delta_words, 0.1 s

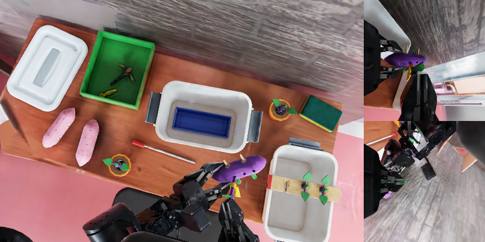R 103 808 -51, -24 -21 95, 84 -54 10, 6. L 98 881 22, 79 31 53, 44 33 -84, 43. Camera 1049, 0 99 17, 100 0 0

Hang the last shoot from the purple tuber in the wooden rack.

R near 2 tipaway 0 close 6 L right 0 tipaway 0 close 43
